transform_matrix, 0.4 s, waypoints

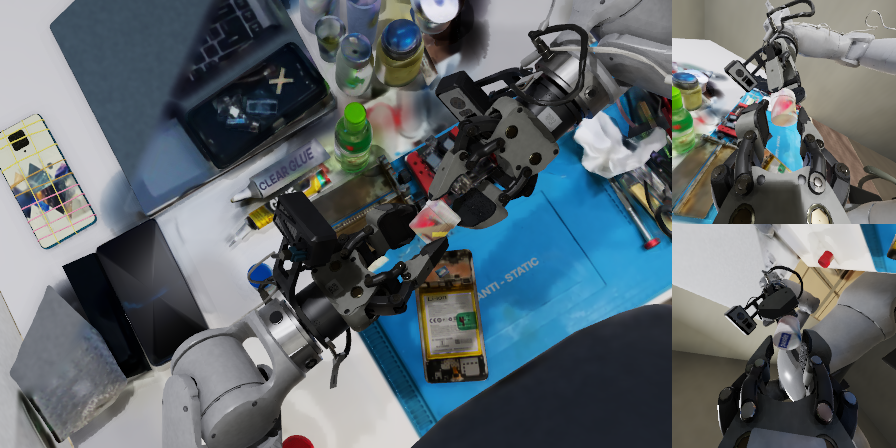R 321 -140 217, -24 94 -26, -75 -35 -56, 36. L 311 -106 207, 15 -99 7, -87 -10 48, 35. Camera 214 47 953, 19 -11 -98, -49 -87 0
right matrix: 0.619 -0.749 -0.236 0.321 -0.065 -0.348 0.935 -0.140 -0.783 -0.564 -0.264 0.217; gripper: 0.036
left matrix: 0.468 -0.871 0.148 0.311 0.135 -0.095 -0.986 -0.106 0.873 0.481 0.073 0.207; gripper: 0.035

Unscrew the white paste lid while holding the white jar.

right matrix: 0.599 -0.763 -0.242 0.320 -0.064 -0.347 0.936 -0.146 -0.798 -0.545 -0.257 0.220; gripper: 0.000
left matrix: 0.465 -0.873 0.145 0.310 0.137 -0.091 -0.986 -0.107 0.875 0.478 0.077 0.209; gripper: 0.000
